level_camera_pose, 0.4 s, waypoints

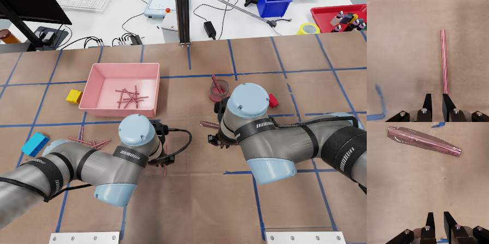R 117 617 181, 0 100 0, 100 0 2, 15. L -127 667 126, 0 100 -6, 100 -1 -6, 15. Camera 704, -5 91 41, 100 5 0
R529654295500600500600500502015 L468667281500600494600499494015

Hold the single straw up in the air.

R524655295500600499600500501015 L431654291500600499577500437015
